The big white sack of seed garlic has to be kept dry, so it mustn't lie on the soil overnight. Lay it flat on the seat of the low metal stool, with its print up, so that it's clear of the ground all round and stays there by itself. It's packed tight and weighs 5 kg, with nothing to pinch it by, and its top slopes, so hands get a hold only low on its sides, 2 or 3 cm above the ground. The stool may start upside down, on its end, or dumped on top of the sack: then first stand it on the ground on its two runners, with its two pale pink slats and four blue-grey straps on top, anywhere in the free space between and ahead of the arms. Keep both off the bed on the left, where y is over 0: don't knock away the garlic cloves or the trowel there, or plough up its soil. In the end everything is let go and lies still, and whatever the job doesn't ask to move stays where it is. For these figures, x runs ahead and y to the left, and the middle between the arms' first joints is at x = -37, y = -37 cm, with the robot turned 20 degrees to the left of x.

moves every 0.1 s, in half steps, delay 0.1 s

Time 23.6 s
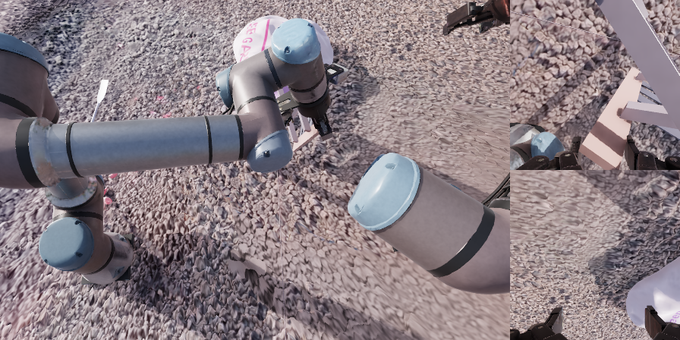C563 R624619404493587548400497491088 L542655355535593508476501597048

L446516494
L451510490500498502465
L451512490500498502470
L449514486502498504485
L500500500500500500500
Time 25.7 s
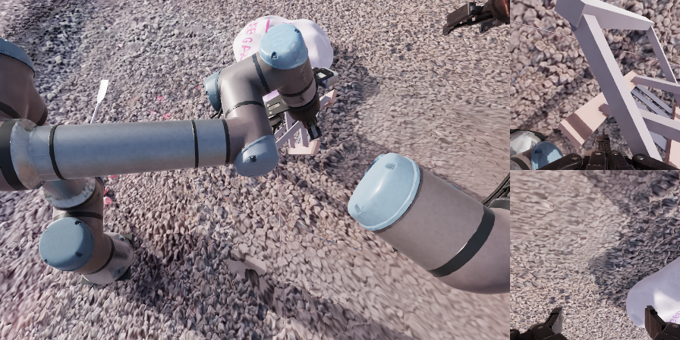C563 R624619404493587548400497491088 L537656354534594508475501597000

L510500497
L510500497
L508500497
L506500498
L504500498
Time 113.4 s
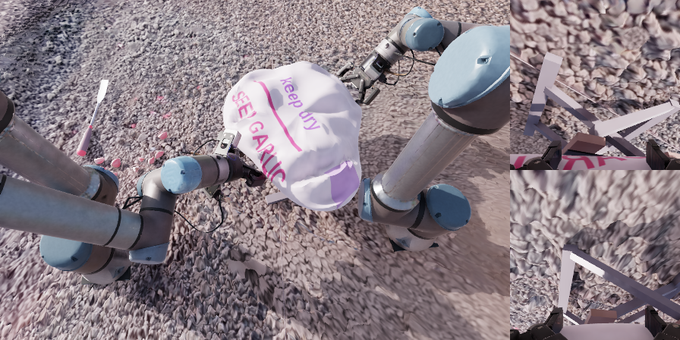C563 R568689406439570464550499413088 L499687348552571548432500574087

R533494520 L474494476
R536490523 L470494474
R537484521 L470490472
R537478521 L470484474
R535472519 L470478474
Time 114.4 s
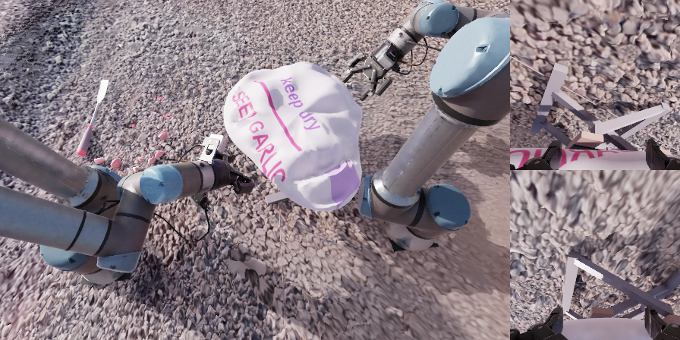C563 R577683412438570464550500413088 L491682341553570548432500573087

R519464509 L483466487
R517460509 L485462487
R516456507 L489456489
R514454505 L491452491
R512452505 L493452491
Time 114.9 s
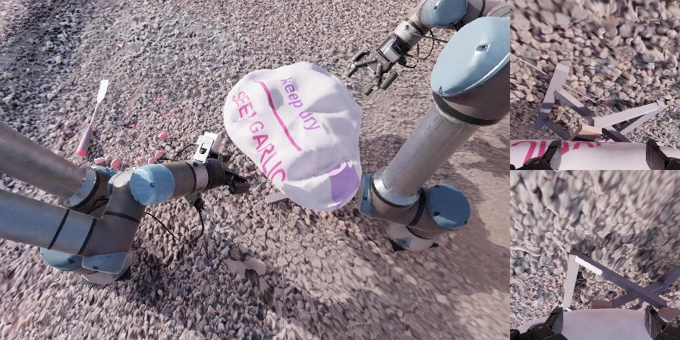C563 R579678413438570464550499413088 L488677339552570548432500573087

R510450505 L492450493
R510450505 L494450494
R508460503 L496460494
R506472500 L498472496
R504482500 L498484498
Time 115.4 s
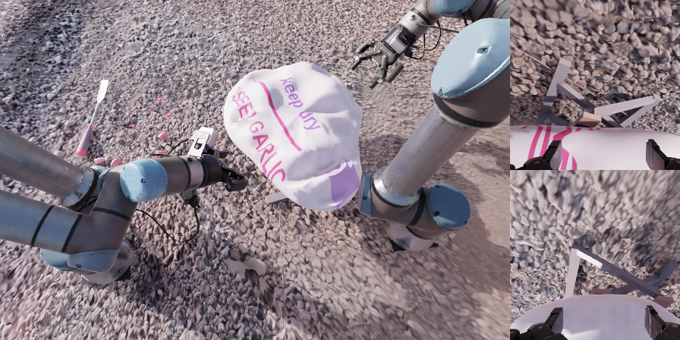C563 R580672414438570464550499413088 L487670338552570548432500573087

R504490498 L500492498
R504494498 L500496500
R502496498
R502498500
hold
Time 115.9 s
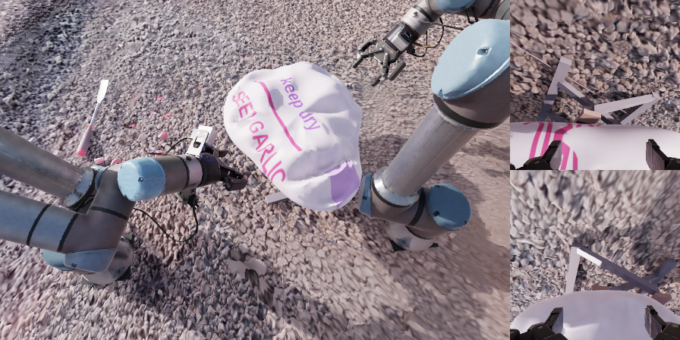C563 R581670414438570464550499413088 L487668338552570548432500573087

hold
hold
hold
hold
hold
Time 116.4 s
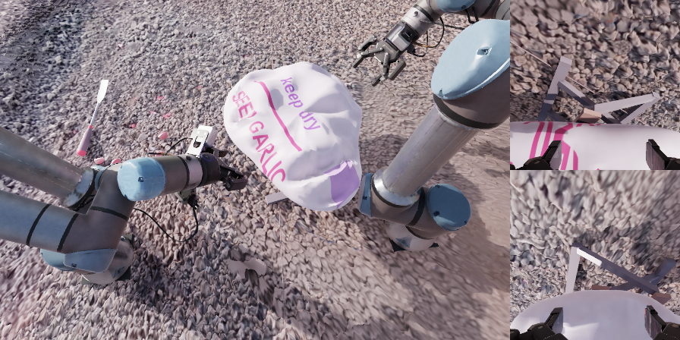C563 R581670414438570464550499413088 L487668338553570548432500573087

hold
hold
hold
hold
hold
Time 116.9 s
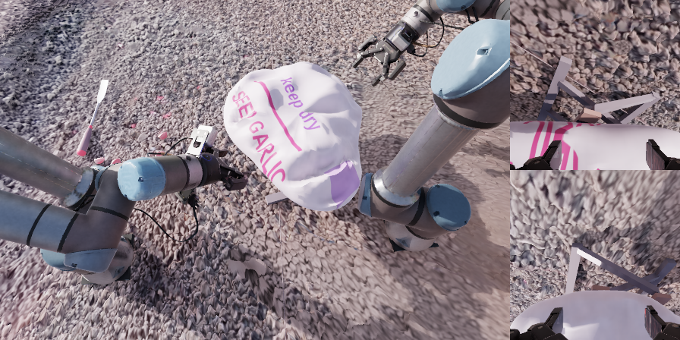C563 R581670414438570464550499413088 L487668338553570548432500573087

hold
hold
hold
hold
hold
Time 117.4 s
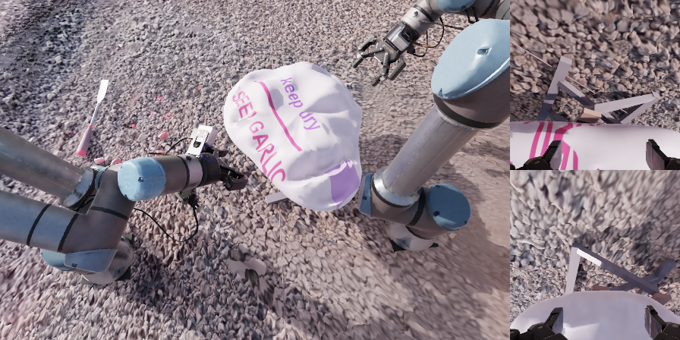C563 R581670414438570464550499413088 L487668338553570548432500573087

done
